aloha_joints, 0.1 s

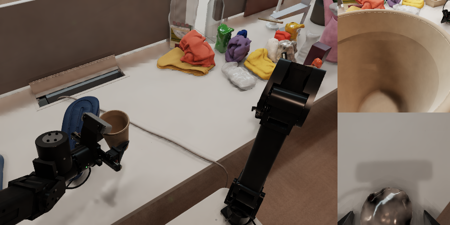R joints -66 101 52 -5 -12 -14, 199 -662 12, 39 -43 -82, -74 -67 0, 67. L joints -45 98 55 25 21 10, 299 -102 163, 34 -89 -30, -94 -35 0, 63. Camera -123 -1 702, 58 -36 -73, -54 -84 0
[-0.786, 1.718, 0.967, 0.429, 0.362, 0.167, 0.72, -1.151, 1.763, 0.901, -0.089, -0.213, -0.237, 0.77]

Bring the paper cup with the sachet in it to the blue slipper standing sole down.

[-0.786, 1.718, 0.967, 0.429, 0.362, 0.167, 0.59, -1.150, 1.776, 0.899, -0.081, -0.215, -0.235, 0.36]
